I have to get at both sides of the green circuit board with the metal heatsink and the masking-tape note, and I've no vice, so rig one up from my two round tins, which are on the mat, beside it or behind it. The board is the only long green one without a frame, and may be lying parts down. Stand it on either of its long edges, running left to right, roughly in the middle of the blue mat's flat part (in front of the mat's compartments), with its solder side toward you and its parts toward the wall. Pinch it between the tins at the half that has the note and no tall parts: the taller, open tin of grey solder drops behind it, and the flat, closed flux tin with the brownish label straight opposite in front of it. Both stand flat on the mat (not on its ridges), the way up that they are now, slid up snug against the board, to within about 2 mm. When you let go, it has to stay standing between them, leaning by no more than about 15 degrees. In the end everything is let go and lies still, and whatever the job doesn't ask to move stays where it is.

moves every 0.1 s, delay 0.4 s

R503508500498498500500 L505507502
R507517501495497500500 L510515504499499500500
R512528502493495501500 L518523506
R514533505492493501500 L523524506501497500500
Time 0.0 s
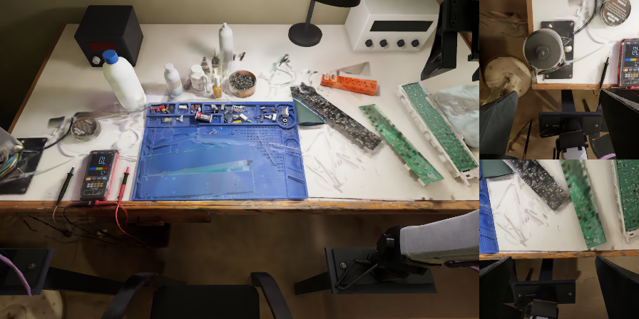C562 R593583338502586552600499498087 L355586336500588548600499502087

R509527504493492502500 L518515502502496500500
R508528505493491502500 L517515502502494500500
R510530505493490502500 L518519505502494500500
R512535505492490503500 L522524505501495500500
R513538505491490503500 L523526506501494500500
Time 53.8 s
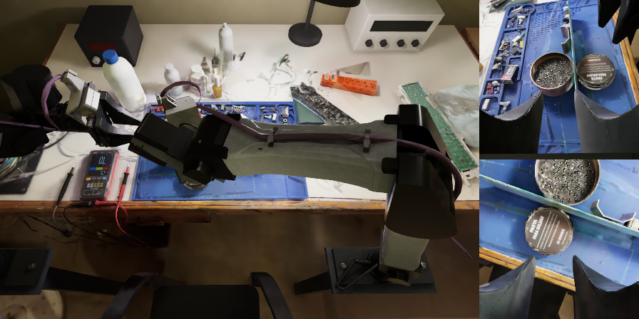C562 R477635318483577562595497530039 L449625335598517504502516401032

R495534490502514501500
R499531492502509499500
R501529495502505498500
R503527497502502497500
R504529497502501496500
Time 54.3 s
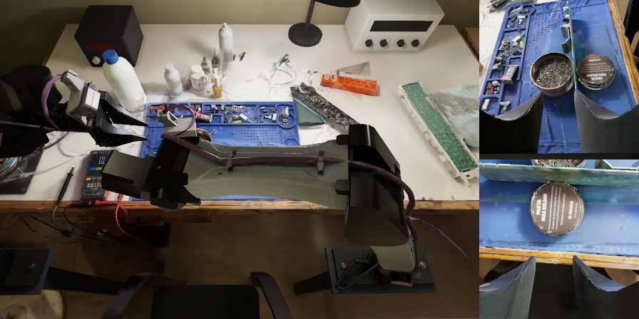C562 R473641311496577563600501505039 L449625335598517504502516401032

R510534496501500492500
R511532496501500492500
R512531496501500492500
R511530496501500492500
R511531496501500492500
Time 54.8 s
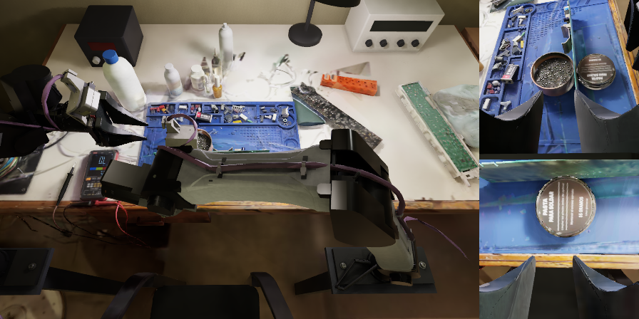C562 R471644311495577564600506500039 L449625335598517505502516401032

R511532497501500492500
R513532497501500492500
R513529497501500492500
R513526497501500492500
R512524497501500492500
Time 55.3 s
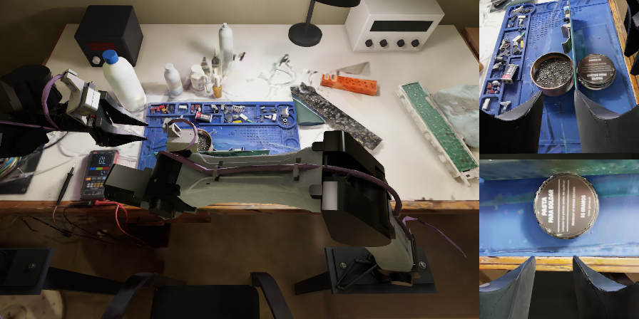C562 R471648311495577564600506500039 L449625335598517505502516401032

R512523497501500492500
R512524497501500492500
R512523497501500492500
R512523497501500492500
R512523497501500492500
R512522497501500492500
R512522497501500492500
R511519496501500493500
R510515497501500495500
R509514497501500495500
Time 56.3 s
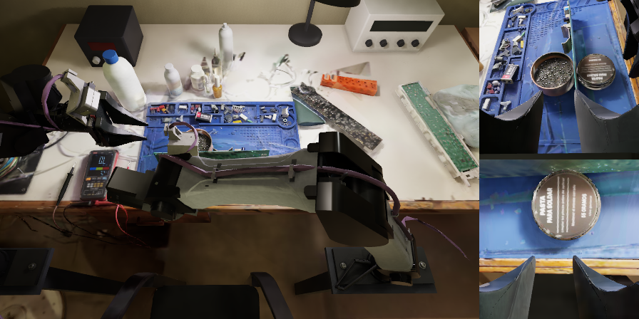C562 R471650311496577564600505500039 L449625335598517505502516401032

R509513496501499495500
R507512497501499496500
R507512497501499496500
R507510497501499496500
R507510497501499495500
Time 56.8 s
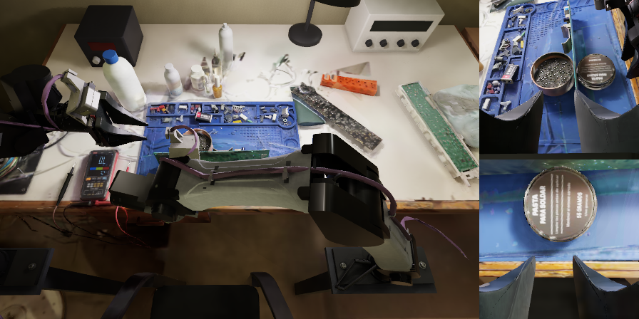C562 R472652311498577564600502500039 L449625335598517505502516401032

R507510497501499495500
R507510497501499496500
R507510497501499496500
R507510497501499495500
R507510497501499496500
R506509497501499496500
R507509497501499496500
R507509497501499496500
R507509497501499496500
R506509497501499496500
R507513499501499496500
R505516501501499496500
R505516504501499496500
R506515507501500496500
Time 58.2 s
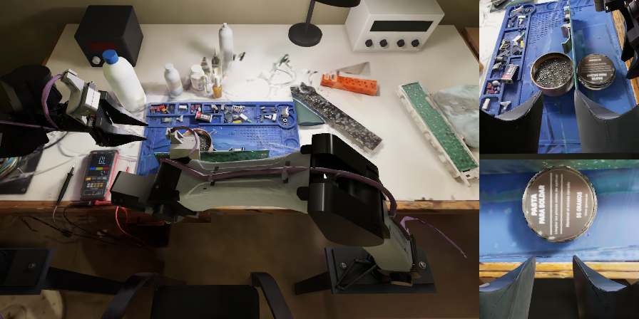C562 R473653311499577564600502500039 L449625335598517505502516401032

R507513508500499495500
R508512510500499495500
R508511512500500495500
R508511512500500495500
R507511511500499495500
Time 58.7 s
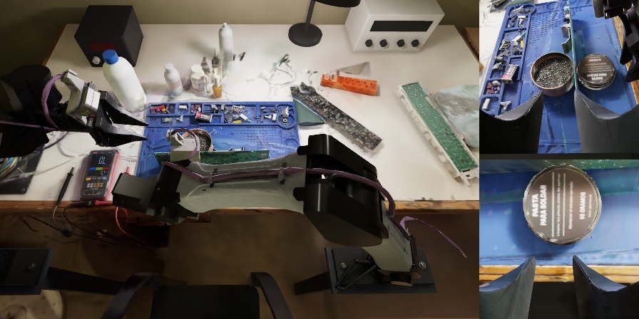C562 R472655311497576565600503501039 L449625335598517505502516401032

R505509511500499496500
R505508512500499496500
R505509512500499496500
R504508509500499497500
R503508507
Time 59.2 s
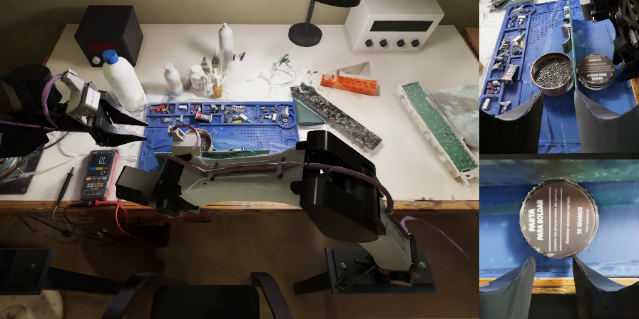C562 R472655315498576565600502500039 L449625335598517505502516401032

R504508504500500497500
R504508504499500497500
R504507498
R504507492
R504506487
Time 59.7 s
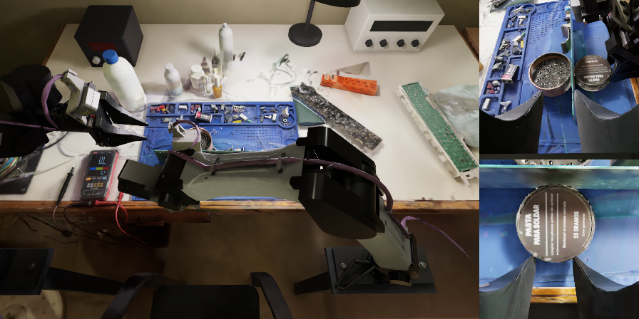C562 R473655317498576565600501501039 L449625335598517505502516401032

R504504484
R502497484
R500490487
R499477493
R495464496
R492451497502500504500
R491441497502500505500
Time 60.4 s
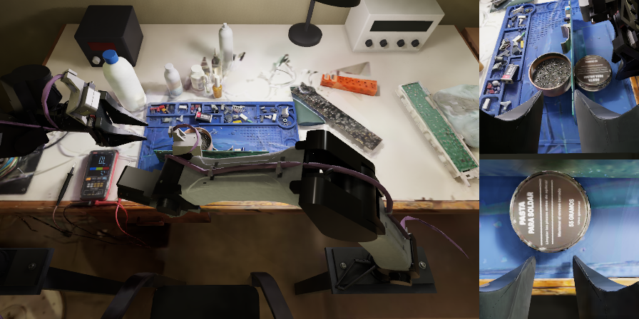C562 R475656314502577564600497501039 L449625335598517505502516401032

R490439497502500506500
R489440497503500508500
R491451497503500507500
R494459497502499506500
R495470497502499505500
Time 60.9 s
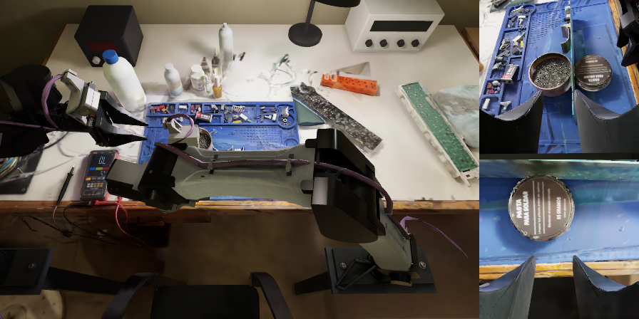C562 R475643313505577563600493500039 L449625335598517505502516401032

R497479497502499504500
R498483497502499504500
R498484497501499503500
R499484496501499503500
R498484497501499503500
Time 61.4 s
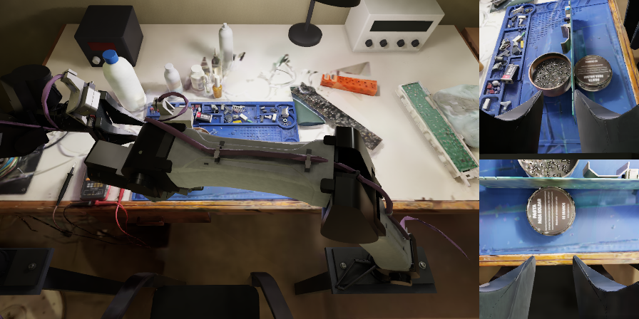C562 R474633313503577564600496500039 L449625335598517505502516401032

R498484497501499503500
R498484497502499503500
R498485497502499504500
R498485497501499503500
R500485496
R499485496501499503500
R498485497501499504500
R498485497501499503500
R500485496
R499485496501499503500
R498485497501499503500
R498485497501499503500
R498485497502499503500
R498485497501499503500
R498485497501499503500
R498485497501499503500
R498485497501499503500
R498485497501499503500
R498487497501499503500
R498489497501499503500
R499492498
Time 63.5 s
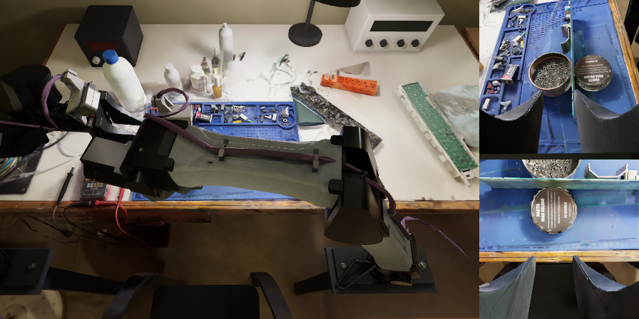C562 R473630313501577564600498501039 L449625335598517505502516401032

done
